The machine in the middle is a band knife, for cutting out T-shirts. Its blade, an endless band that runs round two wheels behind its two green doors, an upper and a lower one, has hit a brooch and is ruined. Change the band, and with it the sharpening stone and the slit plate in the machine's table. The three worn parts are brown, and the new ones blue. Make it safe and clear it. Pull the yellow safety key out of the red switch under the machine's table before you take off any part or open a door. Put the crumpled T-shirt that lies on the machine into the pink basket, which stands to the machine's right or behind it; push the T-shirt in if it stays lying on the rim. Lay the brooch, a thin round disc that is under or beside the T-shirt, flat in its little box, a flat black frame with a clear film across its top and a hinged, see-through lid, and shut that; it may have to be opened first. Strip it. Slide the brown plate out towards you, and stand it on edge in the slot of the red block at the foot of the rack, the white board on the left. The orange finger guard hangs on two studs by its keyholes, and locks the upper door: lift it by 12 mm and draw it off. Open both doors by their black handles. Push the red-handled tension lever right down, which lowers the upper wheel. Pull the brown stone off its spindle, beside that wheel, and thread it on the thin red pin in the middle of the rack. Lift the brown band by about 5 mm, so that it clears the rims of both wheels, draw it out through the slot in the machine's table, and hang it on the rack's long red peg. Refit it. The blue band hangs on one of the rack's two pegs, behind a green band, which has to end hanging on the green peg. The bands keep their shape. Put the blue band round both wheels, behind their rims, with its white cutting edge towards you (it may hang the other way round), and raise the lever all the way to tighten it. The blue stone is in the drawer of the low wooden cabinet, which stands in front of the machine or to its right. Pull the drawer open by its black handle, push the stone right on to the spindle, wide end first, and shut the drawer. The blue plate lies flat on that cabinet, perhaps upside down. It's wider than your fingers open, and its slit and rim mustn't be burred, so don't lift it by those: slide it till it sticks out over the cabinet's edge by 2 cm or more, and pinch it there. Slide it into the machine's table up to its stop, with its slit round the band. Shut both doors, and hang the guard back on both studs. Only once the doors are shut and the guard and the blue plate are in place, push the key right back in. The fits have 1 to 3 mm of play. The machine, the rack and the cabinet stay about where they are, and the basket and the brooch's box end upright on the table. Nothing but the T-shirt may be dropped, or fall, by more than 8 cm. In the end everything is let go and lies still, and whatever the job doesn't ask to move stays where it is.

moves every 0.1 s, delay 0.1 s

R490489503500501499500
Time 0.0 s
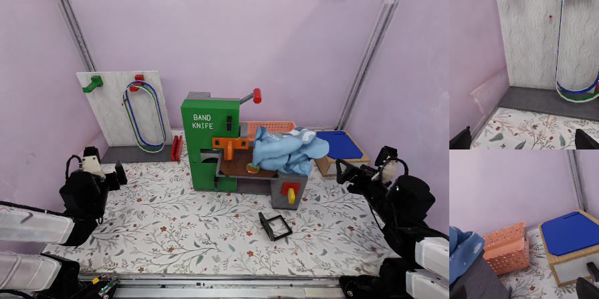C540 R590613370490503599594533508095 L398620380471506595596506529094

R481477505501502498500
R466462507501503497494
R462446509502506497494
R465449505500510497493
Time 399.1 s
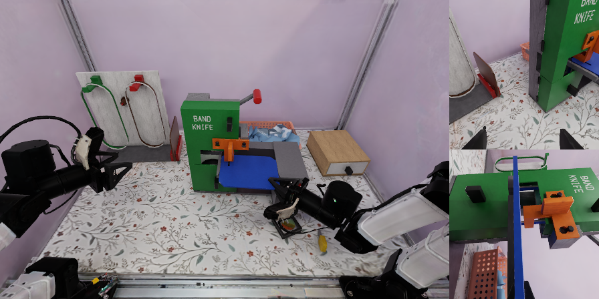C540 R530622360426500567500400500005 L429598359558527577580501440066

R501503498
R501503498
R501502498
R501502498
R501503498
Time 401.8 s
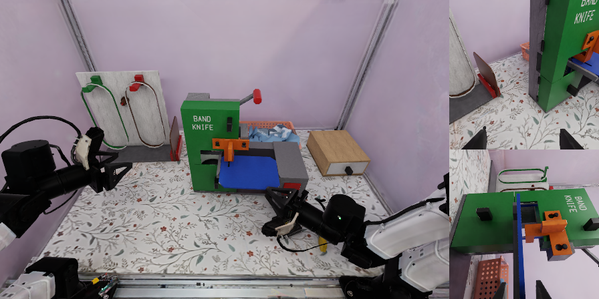C540 R526622349424500565499400499025 L429598359558527577580501440066

R499500495499503501500
R500501498499503501500
R501501500499503501500
hold
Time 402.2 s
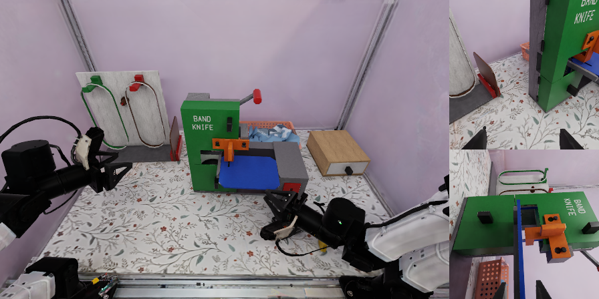C540 R525622347424500565499400499025 L429598359558527577580501440066

hold
hold
hold
hold
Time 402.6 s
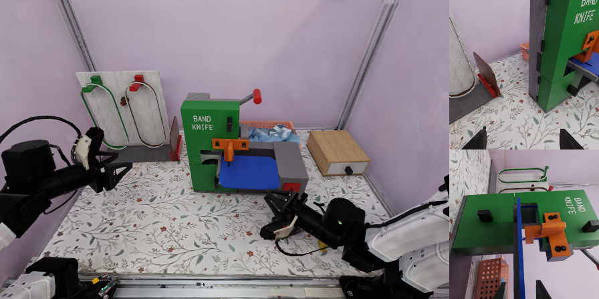C540 R526622347425500566499400499025 L429598359558527577580501440066

hold
hold
hold
hold
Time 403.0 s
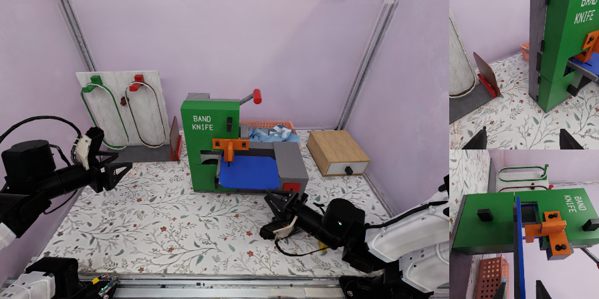C540 R526623347426500567499400500025 L429598359558527577580501440066

hold
hold
hold
hold
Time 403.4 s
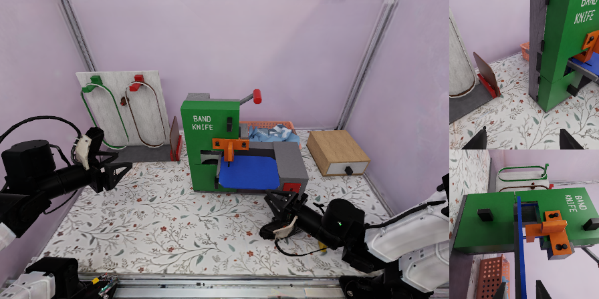C540 R526623347426500567500400500025 L429598359558527577580501440066

hold
hold
hold
R494500500501500499480
R489499501501500499480
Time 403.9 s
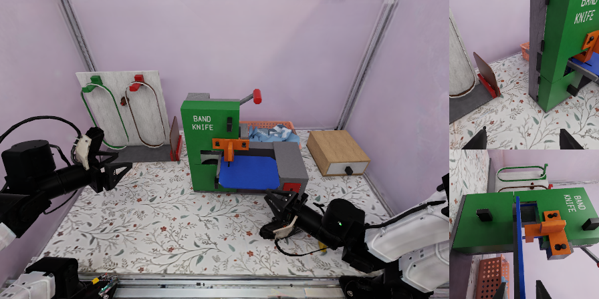C540 R526622347426500567500400500025 L429598359558527577580501440066

R485499503501500499482
R483494507
R484488512503501501500
R485487514503501502500
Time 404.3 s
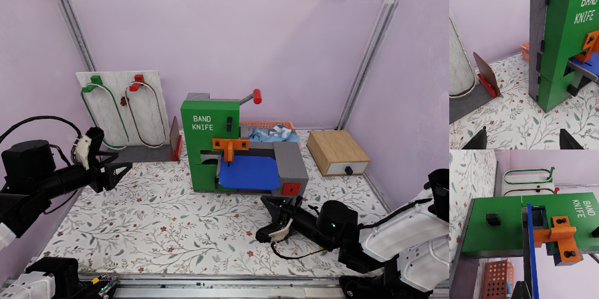C540 R523626347425503566497400502000 L429598359558527577580501440066

R490487517503501502500
R493490520503501501500
R496490523503500501500
R497489525503500501500
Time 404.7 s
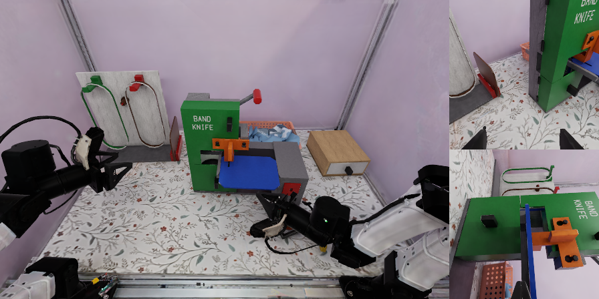C540 R520625349425503567497400501000 L429598359558527577580501440066

R497489524503499501500
R496488521504498501500
R496489519504498501500
R496489517504498501500
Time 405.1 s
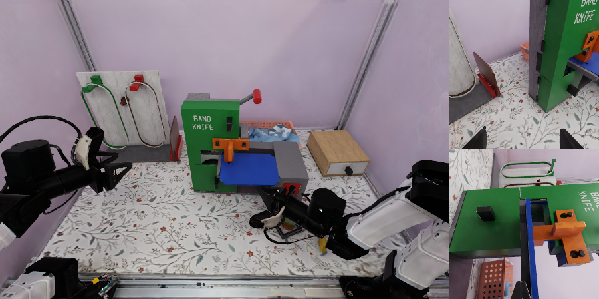C540 R521625356426503567497400502000 L429598359558527577580501440066

R495488515504498501500
R496486514504499502500
R496485515504499502500
R497486516504500501500
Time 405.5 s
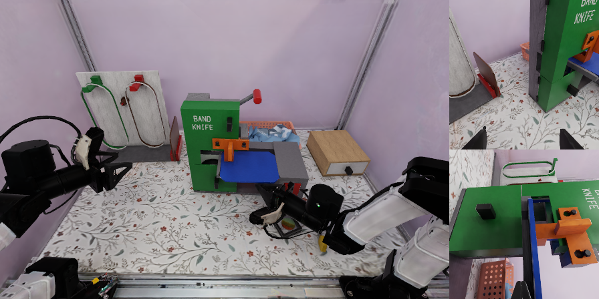C540 R521626359426504567497400502000 L429598359558527577580501440066

R497487515504500501500
R497488512504500501500
R497490509504499501500
R497490508504499501500
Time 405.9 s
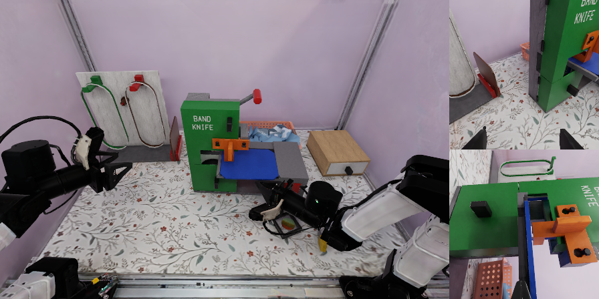C540 R521625361426503567498400502000 L429598359558527577580501440066

R497489508504499501500
R497489507504500501500
R498489506504500501500
R499493504
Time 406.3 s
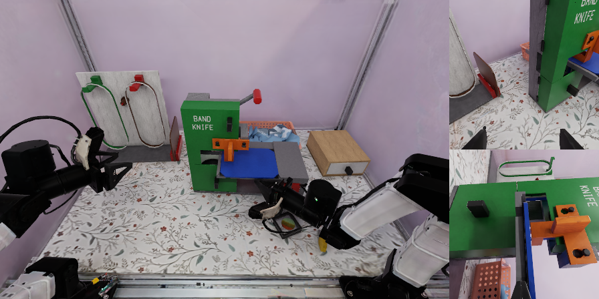C540 R520624362425502566498400501000 L429598359558527577580501440066

R500495503
R501497503
R501497503
R501498502
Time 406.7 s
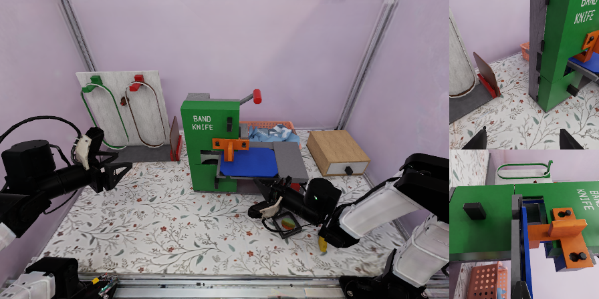C540 R519623362424501565498400499000 L429598359558527577580501440066

R502498502
R502498502
R502498502
R502498502
R502498502
R502498502
R501498502
R501500499
R501502496
R501502495
R501502493
R501502490
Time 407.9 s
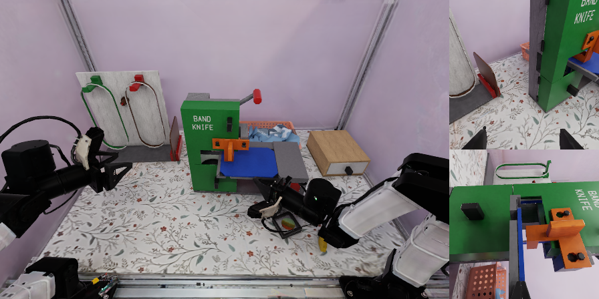C540 R519622362424499565499400498000 L429598359558527577580501440066

R501505487
R502506485497501498500
R502507486497500498500
R502508486497499498500
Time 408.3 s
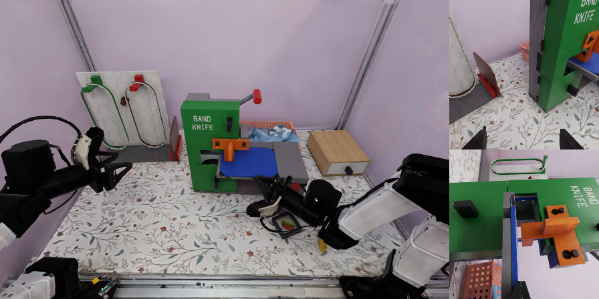C540 R520620362427496568501400496000 L429598359558527577580501440066

R500513486496497497500
R498516484496495496500
R497516484496494496500
R497517483496494496500
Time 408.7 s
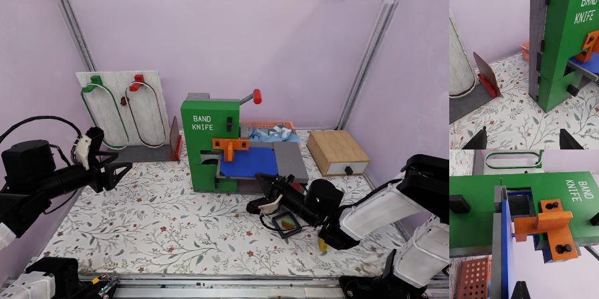C540 R521619363429495571502400495000 L429598359558527577580501440066

R497514485496494496500
R497509489497495498500
R497504494498497499500
R498503497
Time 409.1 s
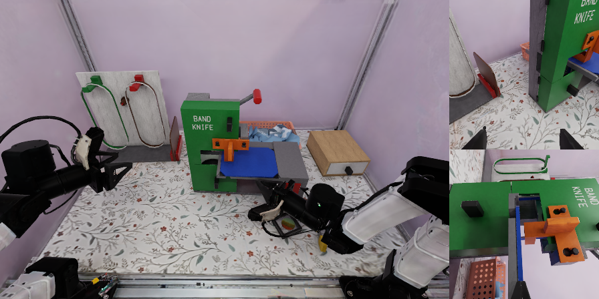C540 R521622359427498569500400497000 L429598359558527577580501440066

R498504498
R500503499
hold
hold
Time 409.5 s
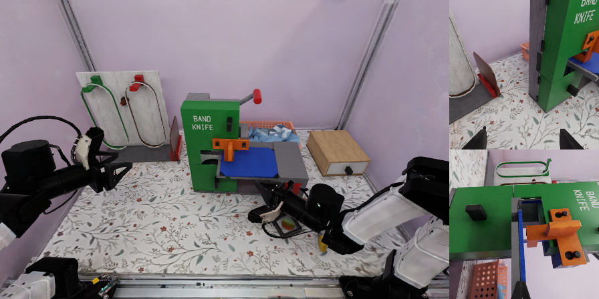C540 R520623358426500567499400499000 L429598359558527577580501440066

hold
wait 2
R502499501496503501514
R504497502491506503506
R507496503485509505505
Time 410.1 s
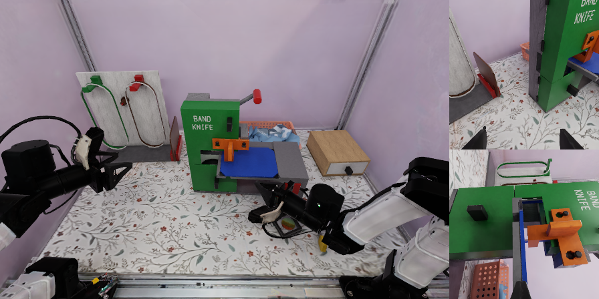C540 R520623358426501567499400501005 L429598359558527577580501440066

R509495506481513506500
R511498509478516506500
R511499510476518506500
R515501509476519506505
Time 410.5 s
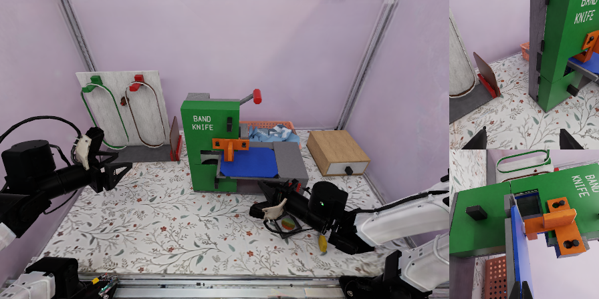C540 R522620356431507572506401516003 L429598359558527577580501440066

R519503507476520506505
R523504505476521506505
R524504503476521506500
R526503501477522506500
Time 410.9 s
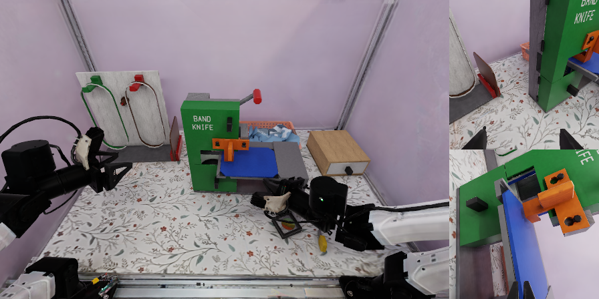C540 R526619356441519578517408535006 L429598359558527577580501440066

R529503499478523506500
R531505497479523506500
R534506496480524506500
R536507495480525506507
